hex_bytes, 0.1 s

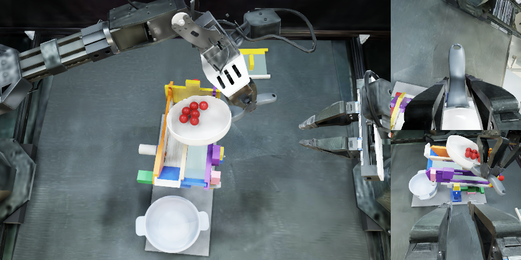R 173 562 198, -87 48 10, 11 -1 99, 20. L 88 609 279, 56 79 -25, 26 -45 -86, 22. Camera 868, -1 94 35, 100 1 0

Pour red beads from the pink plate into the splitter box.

800800800800800800A548017F18037327EB795FFF
